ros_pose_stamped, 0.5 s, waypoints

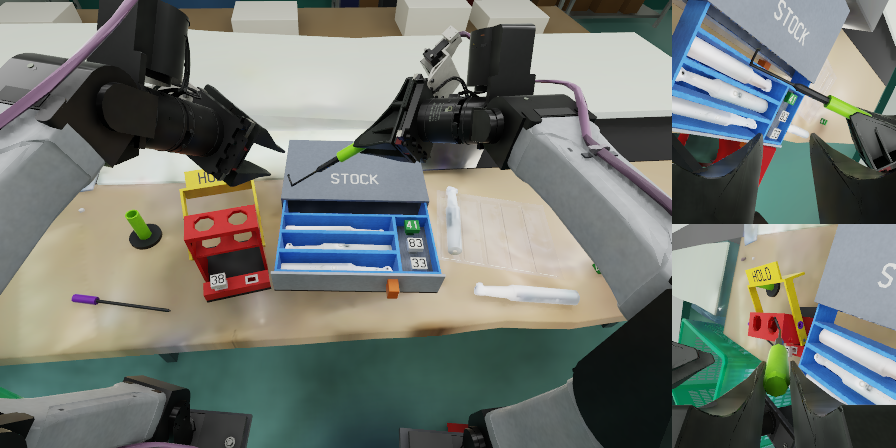R 365 -27 300, 48 79 -38, 31 -56 -77, 17. L 303 110 309, 68 -32 -66, 47 -51 72, 35. Camera -69 -6 628, 64 3 -77, 7 -100 2
right_pose: {position: {x: 0.3649, y: -0.0269, z: 0.3003}, orientation: {x: -0.831, y: -0.017, z: -0.301, w: 0.468}}
right_gripper: {position: 0.0167}
left_pose: {position: {x: 0.3032, y: 0.1102, z: 0.3095}, orientation: {x: 0.827, y: 0.384, z: 0.262, w: 0.316}}
left_gripper: {position: 0.0351}

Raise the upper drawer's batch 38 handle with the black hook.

right_pose: {position: {x: 0.3649, y: -0.0339, z: 0.2929}, orientation: {x: -0.846, y: -0.210, z: -0.346, w: 0.346}}
right_gripper: {position: 0.0000}
left_pose: {position: {x: 0.3074, y: 0.1230, z: 0.3141}, orientation: {x: 0.841, y: 0.350, z: 0.295, w: 0.289}}
left_gripper: {position: 0.0356}
